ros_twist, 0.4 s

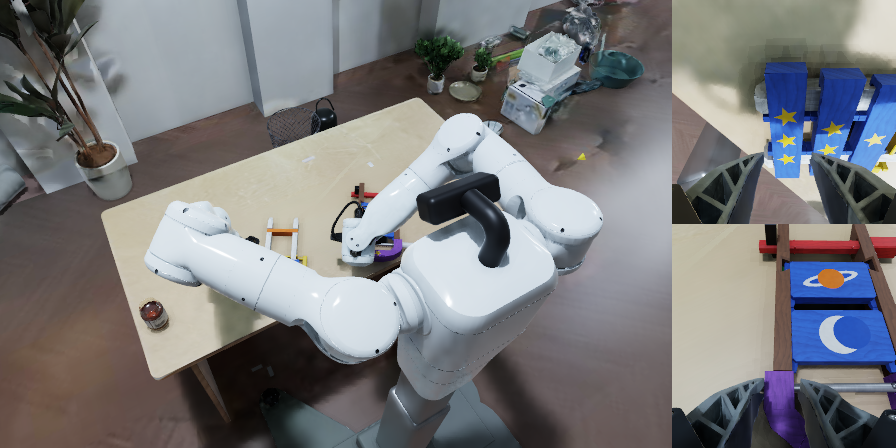R 395 -31 52, 54 -32 -78, -50 -87 1, 24. L 368 241 62, -21 -42 -88, 90 -44 0, 32. Camera -277 364 1099, 56 -27 -78, -43 -90 0

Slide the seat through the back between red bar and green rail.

right_twist: {linear: {x: 0.012, y: -0.005, z: -0.018}, angular: {x: -0.02, y: -0.03, z: 0.02}}
right_gripper: {position: 0.025}
left_twist: {linear: {x: -0.003, y: -0.004, z: -0.025}, angular: {x: 0.00, y: 0.00, z: -0.01}}
left_gripper: {position: 0.032}
